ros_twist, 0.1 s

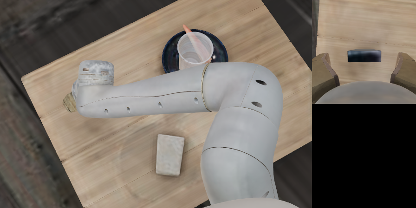R 625 2 106, 34 5 -94, 15 -99 0, 106. Camera 178 14 1238, 28 -14 -95, -45 -89 0

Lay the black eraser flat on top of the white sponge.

twist: {linear: {x: 0.003, y: 0.000, z: -0.005}, angular: {x: 0.00, y: 0.00, z: 0.00}}
gripper: {position: 0.090}
